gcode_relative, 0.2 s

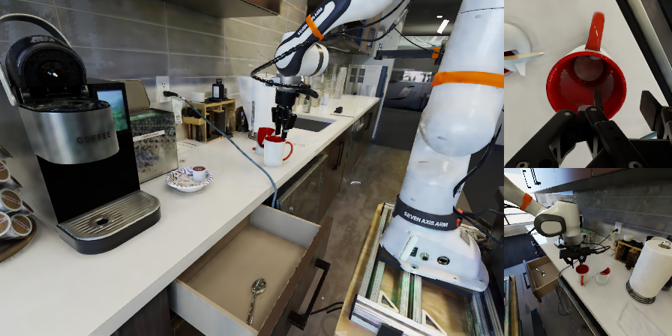R 480 -175 338, 3 -2 -100, -86 51 -3, 44. Camera 72 659 590, 49 -77 -40, -83 -56 6

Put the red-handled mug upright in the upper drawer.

G91 G1 X-1.9 Y1.6 Z-0.7 A0.0 B0.0 C0.0 S44.0
